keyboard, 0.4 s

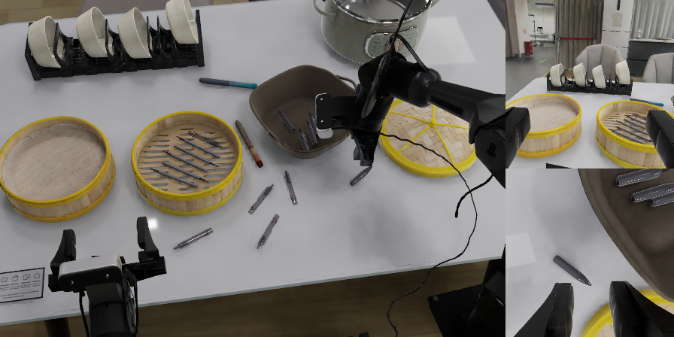R 205 870 706, -4 99 14, 1 -14 99, 25. L -211 764 448, -19 -2 98, 98 -1 19, 90. Camera 966, 1 80 60, 100 -1 0

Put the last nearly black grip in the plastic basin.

R> d5 f23 s9 q15 l2
